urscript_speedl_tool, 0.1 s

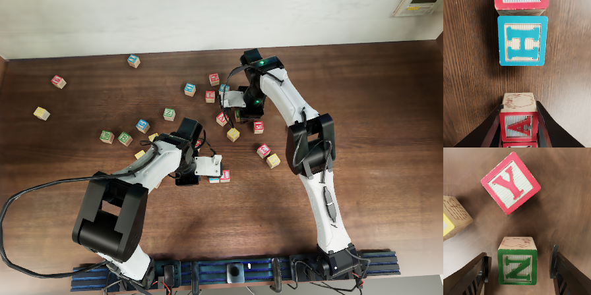R 58 883 461, -27 96 -5, -15 1 99, 59. L -92 883 247, 14 99 0, 7 -1 -100, 30. Camera 908, -1 93 36, 100 1 0

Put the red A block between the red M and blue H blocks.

speedl(in_tool([0.000, 0.000, 0.000, 0.00, 0.00, 0.00]), a=5) # right
rq_move(115) # right
speedl(in_tool([0.000, 0.000, 0.000, 0.00, 0.00, 0.00]), a=5) # left
rq_move(211) # left
